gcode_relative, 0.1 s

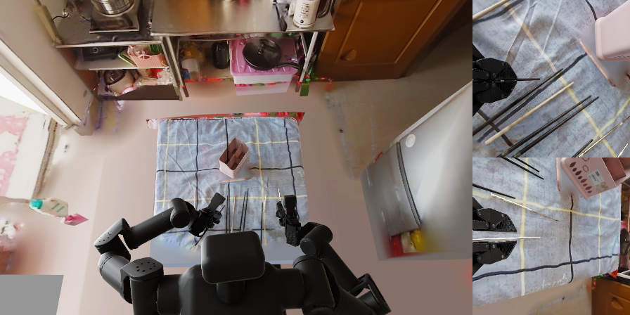R 344 -242 63, 64 3 -77, 3 -100 0, 16. L 313 72 24, 30 -24 -92, -62 -79 1, 4. Camera 38 -23 1377, 39 0 -92, -3 -100 -1

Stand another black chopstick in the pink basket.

T1 G91 G1 X0.0 Y0.0 Z0.0 A0.0 B0.0 C0.0 S16.2
T2 G91 G1 X2.0 Y-0.8 Z5.0 A-0.2 B-0.4 C0.0 S0.0
